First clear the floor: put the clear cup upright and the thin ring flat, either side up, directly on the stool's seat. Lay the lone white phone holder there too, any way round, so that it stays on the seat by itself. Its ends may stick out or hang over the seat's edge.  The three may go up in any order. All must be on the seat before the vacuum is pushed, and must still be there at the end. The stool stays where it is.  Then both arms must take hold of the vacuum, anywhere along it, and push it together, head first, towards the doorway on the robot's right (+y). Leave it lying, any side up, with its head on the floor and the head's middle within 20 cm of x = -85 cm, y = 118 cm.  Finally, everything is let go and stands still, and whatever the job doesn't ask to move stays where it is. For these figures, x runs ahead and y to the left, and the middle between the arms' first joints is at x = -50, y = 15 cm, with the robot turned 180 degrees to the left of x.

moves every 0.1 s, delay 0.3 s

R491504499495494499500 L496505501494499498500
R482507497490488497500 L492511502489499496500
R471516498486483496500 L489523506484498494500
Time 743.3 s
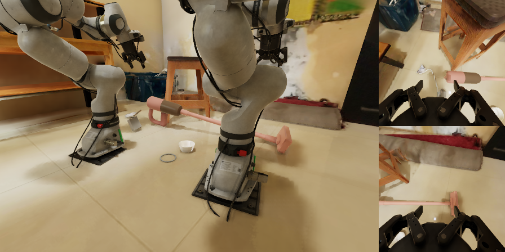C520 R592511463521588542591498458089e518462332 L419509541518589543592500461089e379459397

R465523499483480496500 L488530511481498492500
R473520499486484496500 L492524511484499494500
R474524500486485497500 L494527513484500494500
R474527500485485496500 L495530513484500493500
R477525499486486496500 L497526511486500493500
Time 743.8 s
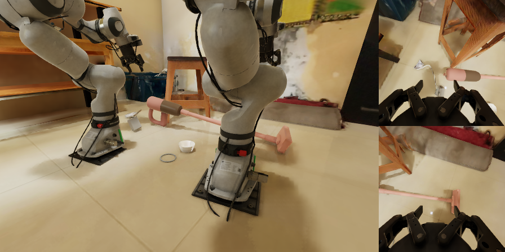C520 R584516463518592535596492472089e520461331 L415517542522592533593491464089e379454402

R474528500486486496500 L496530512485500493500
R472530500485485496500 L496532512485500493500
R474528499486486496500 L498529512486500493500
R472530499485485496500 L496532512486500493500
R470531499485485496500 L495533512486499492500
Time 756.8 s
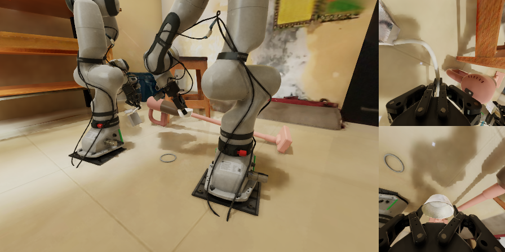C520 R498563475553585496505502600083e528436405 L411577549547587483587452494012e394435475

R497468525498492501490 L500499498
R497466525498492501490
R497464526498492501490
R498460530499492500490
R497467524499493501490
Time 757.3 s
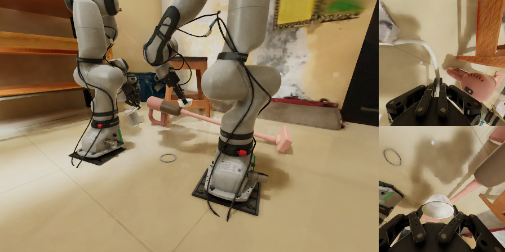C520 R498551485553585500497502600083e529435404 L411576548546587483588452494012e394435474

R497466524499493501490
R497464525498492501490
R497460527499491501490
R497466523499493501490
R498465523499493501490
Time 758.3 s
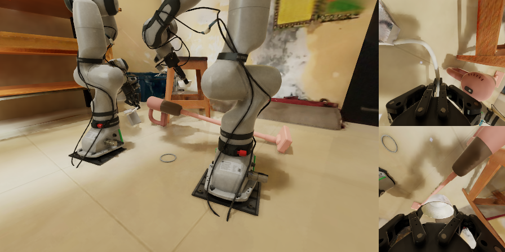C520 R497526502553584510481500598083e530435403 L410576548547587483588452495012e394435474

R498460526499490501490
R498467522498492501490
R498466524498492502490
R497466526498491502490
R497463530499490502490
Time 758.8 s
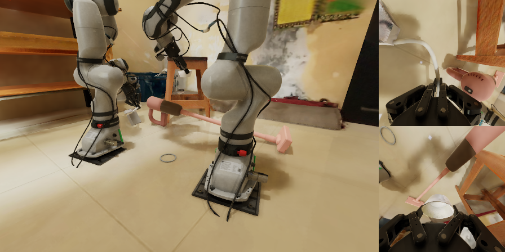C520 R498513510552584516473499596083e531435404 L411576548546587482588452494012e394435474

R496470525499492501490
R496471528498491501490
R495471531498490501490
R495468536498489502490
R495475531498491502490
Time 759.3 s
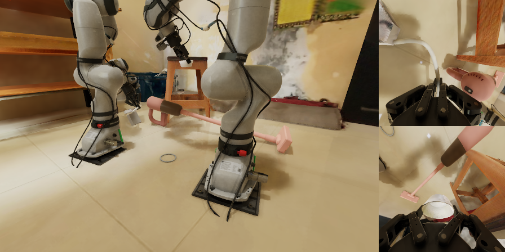C520 R499500518550584522464497593083e531435404 L411576548546587482588452494012e394435474

R496475534497490502490
R496475537497489502490
R495473542497488502490
R495479536497490502490
R495480539497489502490
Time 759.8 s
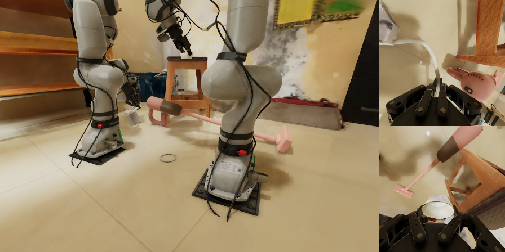C520 R499489527547584527455497589083e531436408 L411576548546587482588452494012e394435474

R495481542497487502490
R495479547497486502490
R495484541498488502490
R495487544497487502490
R494489548497486502490
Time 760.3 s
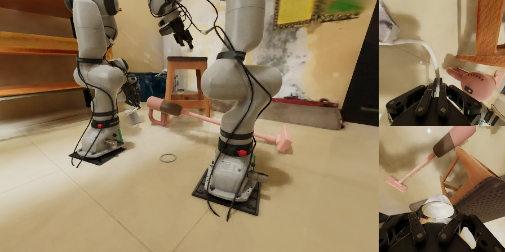C520 R500480539544584532445497583083e530438415 L411576548546587482588452494012e394435474

R494489554497484502490
R494492547498487503490
R494496550498487503490
R493498553498485503490
R493498558498483503490
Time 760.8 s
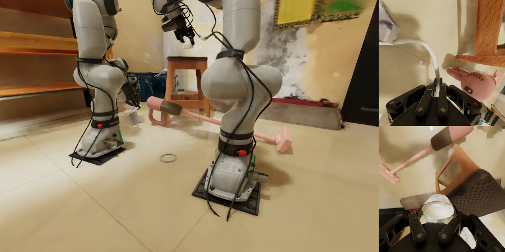C520 R501474552540584536434499575083e530442425 L411576548546587482588452494012e394435474

R492500549498486503490
R491506549498486503490
R490511545498487503490
R489513542499487502490
R489510533499490502490
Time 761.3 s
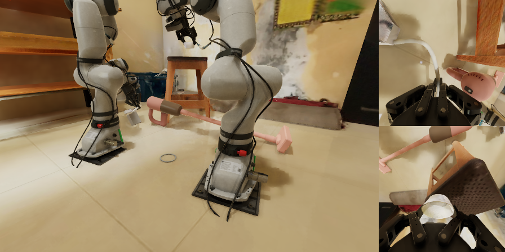C520 R503473567535585539424501565083e528449436 L411576548546587482588452494012e394435474

R489512524500492503490
R489513516501494503490e500507508
R490513511501495503490
R491513509501495502490
R493511507501496502490
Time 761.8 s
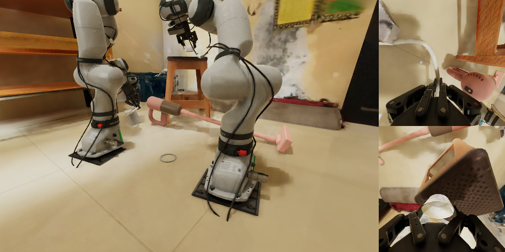C520 R502478577531586540418502558083e526457445 L411576548546587482588452494012e394435474

R494511506501497502490
R495511504501497503490
R495511504501497503490
R496511502501498503490
R495509501501498503490
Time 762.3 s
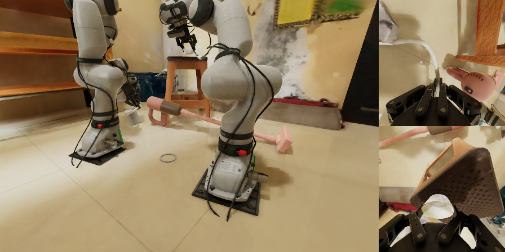C520 R501481578530586541417503556083e527457445 L411576548546587482588452494012e394435474

R494505499501498503490
R494502499501498503490
R494501499501498503490
R494500500501498504490
R494501500501499504490
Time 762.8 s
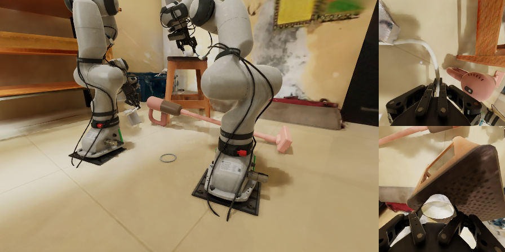C520 R501485579530586541417503555083e527457445 L411576548546587483588452494012e394435474

R494501500501499504490
R494501500501498504490
R494501500501498504490
R494501500501498504490
R493501500501498504490
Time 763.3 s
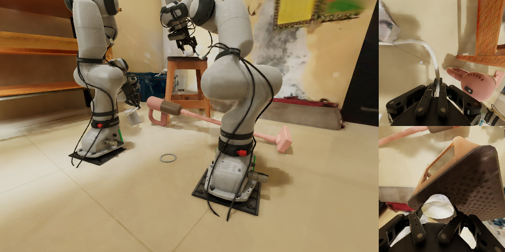C520 R502484579531586541417503555083e528457445 L411576548546587483588452494012e394435474

R493502500501498504490
R493502500501498504490
R494502499500499503490
R495501499500499503490
R494501499500499503490
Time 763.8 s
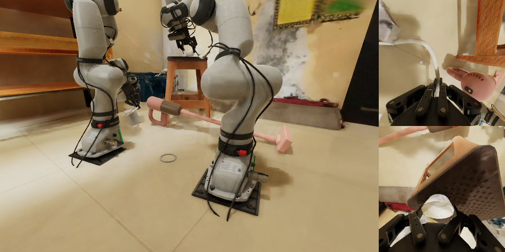C520 R501484579530586542417502555083e528456445 L411576548546587483588452494012e394435474

R494501499500499503490
R494501499500499503514
R494501499500499503506
R495501499500499503506
R496501499
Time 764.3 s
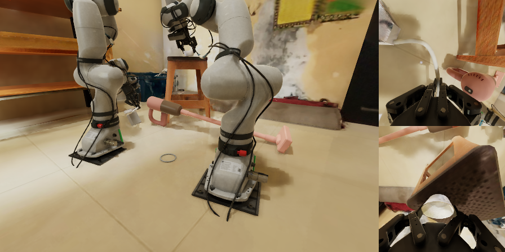C520 R501484579530586542416502555083e528456444 L411576548546587483588452494012e394435474

R498501500
hold
R498501500
R498502500
R498502500
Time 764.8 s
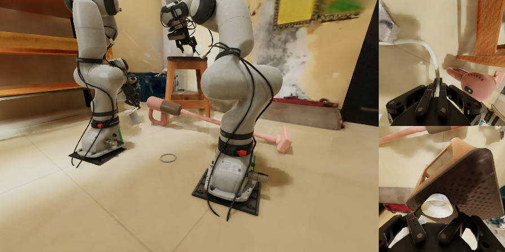C520 R500484579528586542416501555090e528455444 L411576548546587483588452494012e394435474

hold
R495490493
R490479486
R489474473499504502500
R489473461497508503500
R493479463496509502500
R497490458496511503500 L498490503499499499490
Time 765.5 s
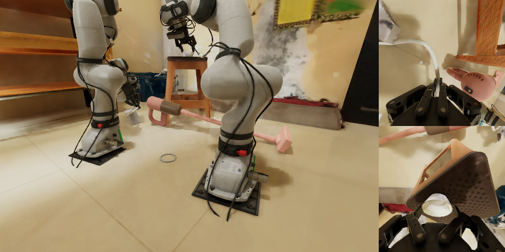C520 R498482578527586543416499554090e528455443 L411576548546587483588452494012e394435474

R500501455495514504500 L496480506498497499490
R504508450495516504500 L494471508498496499490
R508513447494517504500 L493459510497495498490
R512516447494517504500 L491450511496494497490
R514518447494517504500 L490445512495493497490
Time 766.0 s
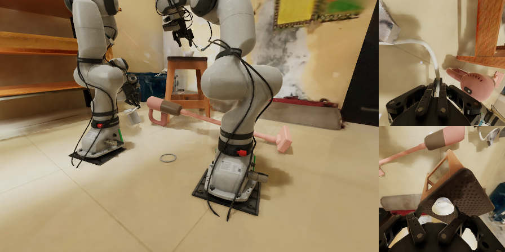C520 R495476565526589537423496564090e528449436 L410575549546587483588452496012e393435473

R513514459496513502500 L491457508496495498490
R513518462496513502500 L492457507496495498490
R513521464495514503500 L494457506495495498490
R513526464495515504500 L495452508494495498490
R512521472496512503500 L495459506495496498490
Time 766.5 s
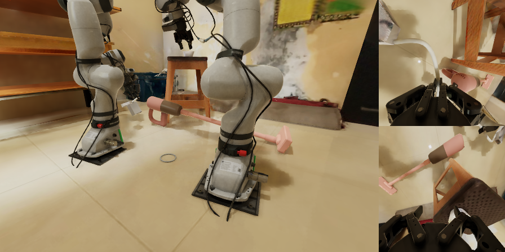C520 R497481549526593527437495577090e531442426 L408560554549586484587451503012e390434467

R513524476496512503500 L496457507495496498490
R513527478496512503500 L498455506495496498490
R513533479496514504500 L499451507494495498490
R511527485497511503500 L499459505495496499490
R512529487497511503500 L501458505495496499490
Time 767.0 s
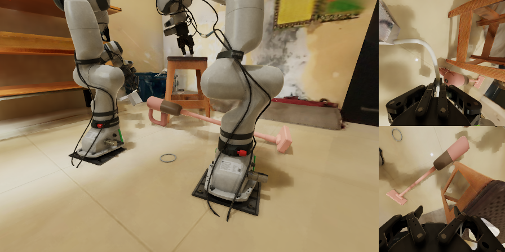C520 R500491538526595516451499587090e533439419 L408546558552584483585449510012e388434464

R512531488497512504500 L503457504495496499490
R513536488496513504500 L506452504494496499490
R511529491497510503500 L506460504495497499490
R511530492497511503500 L510458504496497499490
R511532492497511504500 L514458504496496499490
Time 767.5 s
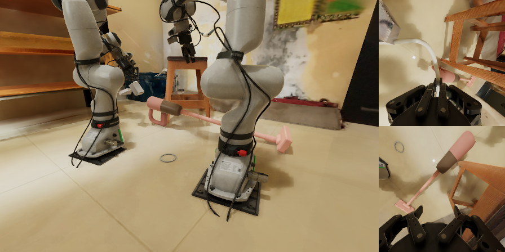C520 R504503531524597506466503594090e534438417 L410531561555582483583448518012e387433461

R511536492496513504500 L518453504495496498490
R510529494497510503500 L516460503496496498490
R510530494497511503500 L519459504496496497490
R509533494497511504500 L523458504496496497490
R509538494496513504500 L528454504496495496490
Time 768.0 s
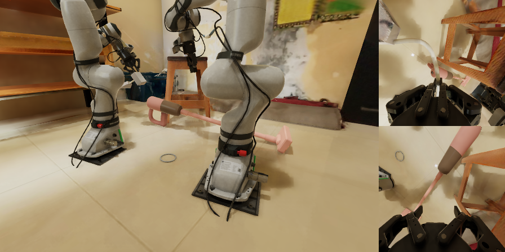C520 R509517526520598496481508598090e536438417 L413517563556581482582449524012e387433460

R508531497497510503500 L524462504496497497490
R508533496497511503500 L526461503496497497490
R507535495497512504500 L528461503496496497490
R507539493496514505500 L532457504496495497490
R506531496497511504500 L528464503497496497490
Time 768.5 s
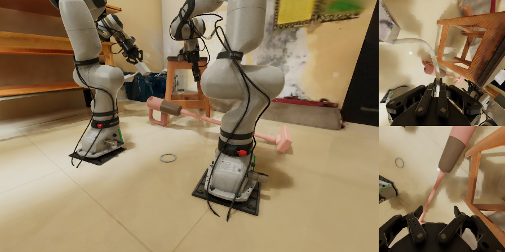C520 R513530522516598488495513599090e537438418 L420504565557580483580449530012e388433458

R506532495497511503500 L530464503497497497490
R506533493497512503500 L532464503497496497490
R506537490497513504500 L535461503497496497490
R505530493498510503500 L530468502497497497490
R505529493498510503500 L532468503497497498490
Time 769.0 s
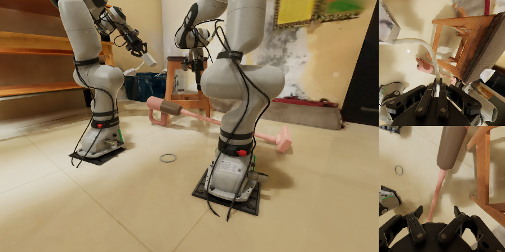C520 R517543517509598481511518598090e539439419 L429492566559579484578448535012e388433458

R504527493498510503500 L534468504497496498490
R504528492498511503500 L538465505497495498490
R503523495498508503500 L533471505498496498490
R502520497499507502500 L535472507498496498490
R500518498499506502500 L537473510499495498490
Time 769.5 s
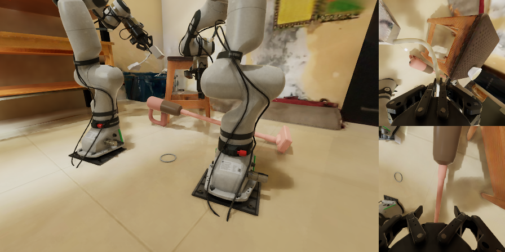C520 R519555511502597477526522594090e540439420 L439481568561578487576448540012e389433458

R500518498499506502500 L542472513499494499490
R499515500499504502500 L536478513499495499490
R499510504 L538479516499495499490
R499505507 L540479519499494499490
R498501509 L544478522500493500490
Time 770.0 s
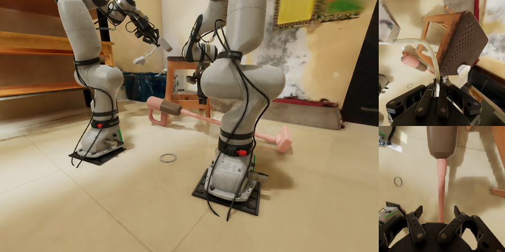C520 R521563507498597474535525590090e541439420 L451471568561578490573449545012e391433459

R497500509 L538482519500495500490
R497500509 L540483521500494500490
R498500509 L541485524500493501490
R498500509 L544484527501492501490
R498500509 L537488524500494501490
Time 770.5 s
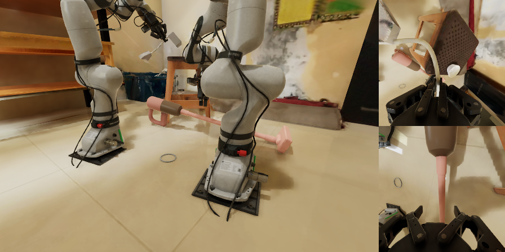C520 R521564506497596474536526590090e541439421 L463464572561579495570449549012e394433462

R498500509 L537491527501493503490
R498500509 L536494532501491504490
R498500509 L539495537502490505490
R498500508 L533497532502492504490
R498500506 L531502537503491505490
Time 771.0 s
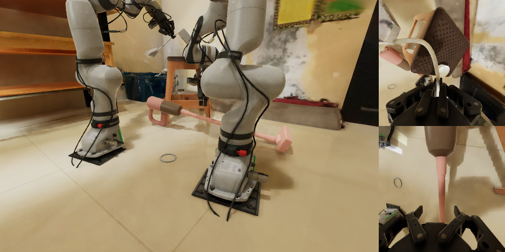C520 R521564506497596474536526590090e541439421 L476458578561579501566449555012e399434467

R498500505 L529505542503490506490
R498500504 L530508547503488507490
R498500504 L525507539502491505490
R499500504 L522514539502491505490
R499500504 L517519538502491505490
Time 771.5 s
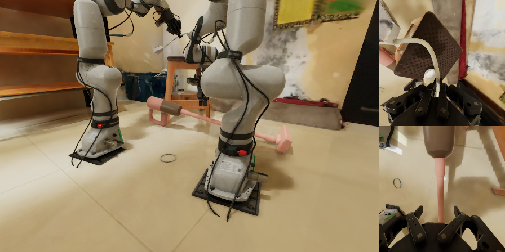C520 R521564507496597474536525590090e541439422 L487457588556582511561450561012e405436474

R499500503 L513521537502491505490
R499500502 L510517528502494503490
R499499502 L507518520501496502490
R499499502 L504519513
R499499502 L501519509
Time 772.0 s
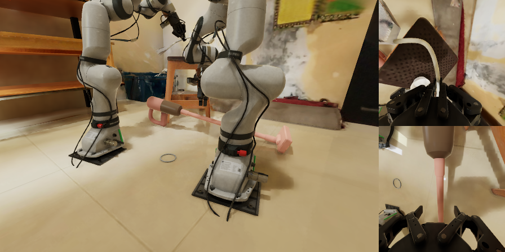C520 R521565508496597474536525590090e541440422 L493461599550584519557451567012e411439481

L501520506
L500519504
L500519503
L500518502
L500518502
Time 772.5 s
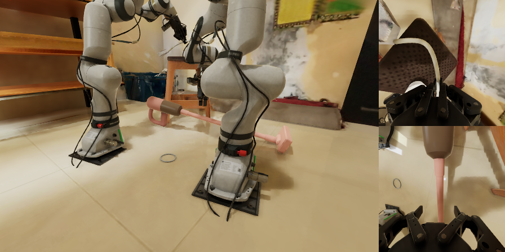C520 R521564508496597474536525590090e541440422 L495465602550584520555451568012e412440483

L500518501
L499516500
R501499498 L499513500
R501499498 L498511499
R501499498 L498509499
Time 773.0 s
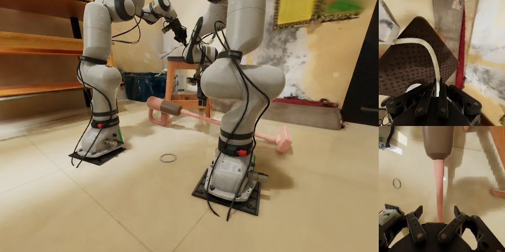C520 R520565508496597474535525590090e541440423 L495469603549584521554452569012e412440483

R501499498 L498508499
R501499498 L498508499
L498507499
L498507499
L498507499
L498507499
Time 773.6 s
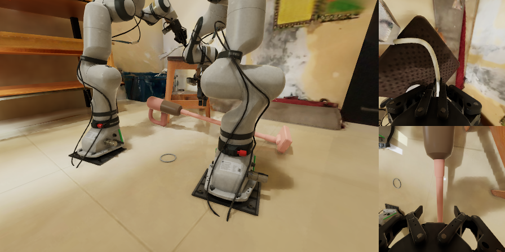C520 R520565508496597474535526590090e541440423 L495470603549585521554452569012e412440483

L498508499
L498507499
L498505499
L498503499
L498502499
L498502499
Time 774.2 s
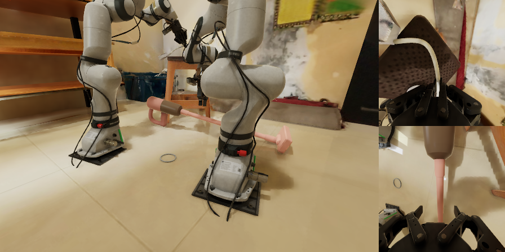C520 R520564508496596474535526590090e541440423 L495471603549585520555452569012e412440483

L498502499
L498502500
hold
hold
hold
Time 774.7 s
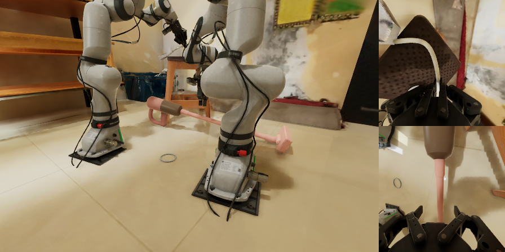C520 R520564508496596474535526590090e541440423 L495472603549585520555452568012e412439483

hold
L499500501500500500540
L500500501500500500540
L500500501500500500540
L500500500500500500540
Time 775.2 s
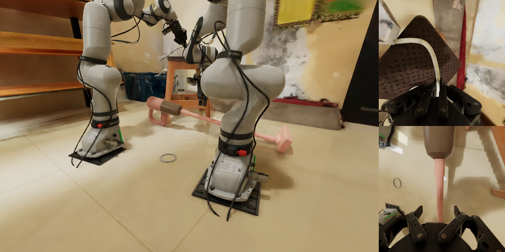C520 R521564508496596474535526590090e541440423 L495472603549585520556452568013e412439482

L500500500500500500540
L500501500500500500540
L500501500500500500538
L500502500500500500529
L500502500500500501520
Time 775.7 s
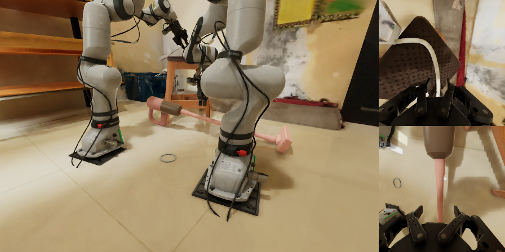C520 R521564508496596474535526590090e541440423 L495472603549585521555452568055e412439482

L500502500500500501511
hold
hold
hold
hold
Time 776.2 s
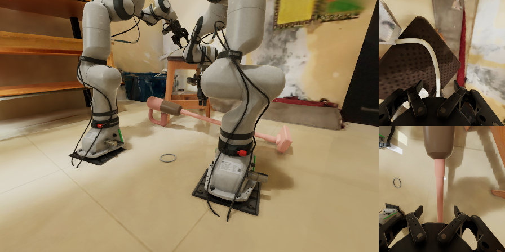C520 R521564508496596474535526590090e541440422 L495472603548585521556451567089e412439482

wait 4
L498488498
L496474496
L491472482499501501500
L487474469498501503500
L487482466497501503500
L487493459496501503500
L487504454496501504500
L487512449496501504500
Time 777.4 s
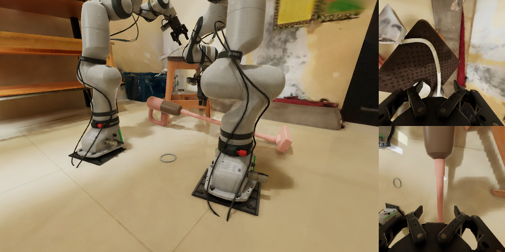C520 R521564508496596474535526590090e541440422 L493465599548585521558452566089e410438480

L490511457496500503500
L489513456496500503500
L488515455497500503500
L487517452497500504500
L490513461498499503500
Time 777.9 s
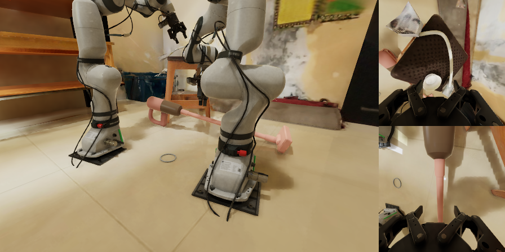C520 R521564508496596474535526590090e541440422 L489466585544588517562456566089e404435470

L490513460498499503500
L490515460498499503500
L490518456497499503500
L492514465498499502500
L492515465498499502500
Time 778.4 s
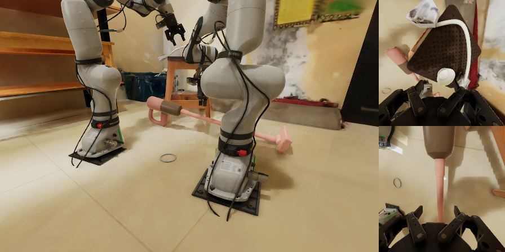C520 R521564508496596474535526590090e541440422 L486471571539591514565462565089e399433460

L491517464498499503500
L490520460498500504500
L493515467498499502500
L493516466498499503500
L492518465498499503500
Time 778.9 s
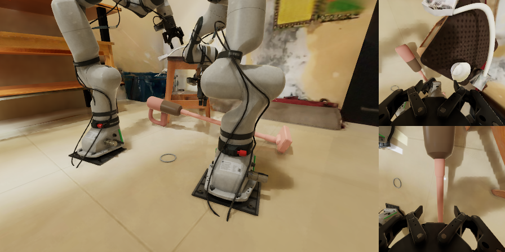C520 R521564508496596474535526590090e541440422 L483478558534593510568467565089e393433452

L491522461498500504500
L493517469498500503500
L493517468498500503500
L492519467497500503500
L492523462497500504500
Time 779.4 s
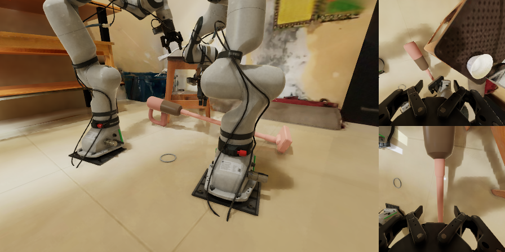C520 R521564508496596474535526590090e541440422 L480486545529595507572473564089e389434444

L494517469497499503500
L494518468497499503500
L493520467497500504500
L493524464497500504500
L494518470497500503500
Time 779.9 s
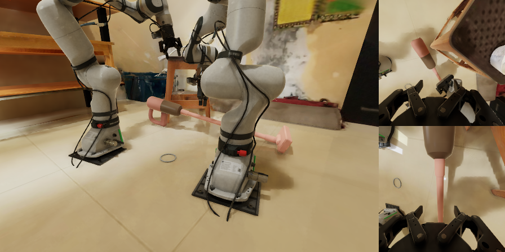C520 R521564508496596474535526590090e541440422 L478495533523597504574480564089e386435438

L495519469497500503500
L495520469498500503500
L495524465497501504500
L497518471498500503500
L498519471498500503500
